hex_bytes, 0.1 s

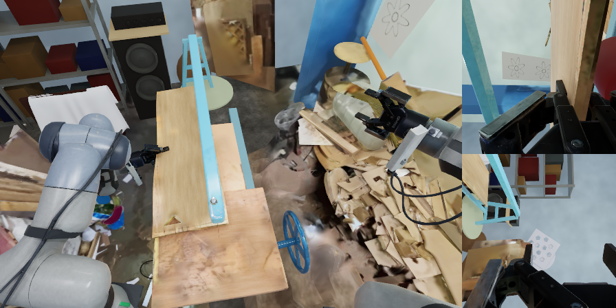R 370 495 590, -70 4 72, -3 -100 3, 80. L -293 935 786, 93 -4 37, 4 100 1, 15. Camera 940, 0 77 63, 100 0 0

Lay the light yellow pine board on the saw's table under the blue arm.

8008008008008008001897EC7D28017FB7FF7F65E7
